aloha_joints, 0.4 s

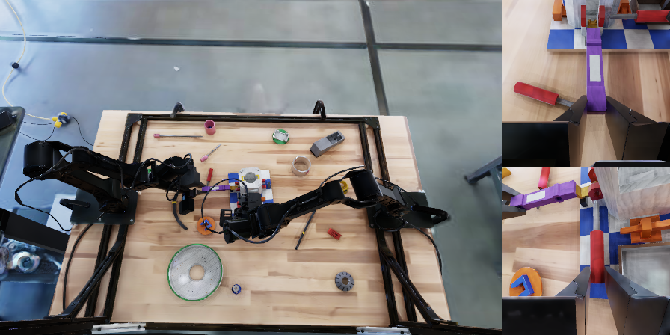R joints 14 129 94 -37 31 97, -29 38 43, 45 36 -82, 11 -93 -35, 12. L joints 16 77 14 19 6 7, 58 170 35, 9 -70 -71, -99 -11 -1, 16. Camera -314 6 1024, 42 0 -91, 1 -100 1
[0.273, 1.345, 0.243, 0.324, 0.099, 0.114, 0.20, 0.248, 2.258, 1.649, -0.651, 0.548, 1.693, 0.15]

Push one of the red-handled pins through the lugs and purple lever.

[0.261, 1.389, 0.275, 0.340, 0.090, 0.105, 0.00, 0.248, 2.258, 1.649, -0.651, 0.548, 1.693, 0.00]
